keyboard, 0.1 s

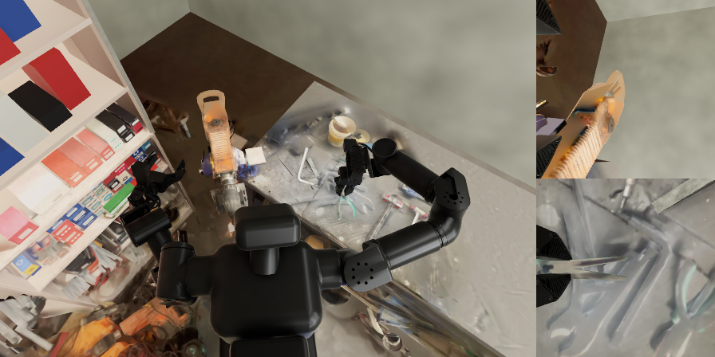R 307 1109 541, 2 100 -2, 100 -2 -4, 15. L -364 969 625, 22 26 94, 97 1 -23, 103. Camera 1185, 0 88 48, 100 0 0

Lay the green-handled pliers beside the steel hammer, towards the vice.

R> d12 f3 s10 e7 x15
